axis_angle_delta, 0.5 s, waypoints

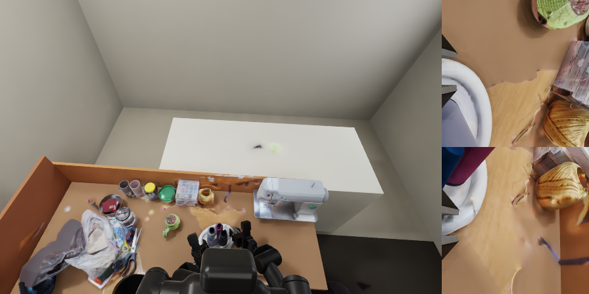R 380 -51 23, 64 45 -62, 38 -89 -25, 23. L 289 130 49, 64 13 -75, 40 -90 18, 30. Camera -42 23 1329, 63 2 -78, 6 -100 2

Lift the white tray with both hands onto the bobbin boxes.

right rotation: -0.27 -0.93 0.26 0.1; gripper: 0.0
left position: 0.0 -0.5 -2.6; rotation: 0.71 0.26 -0.66 0.7; gripper: 2.2
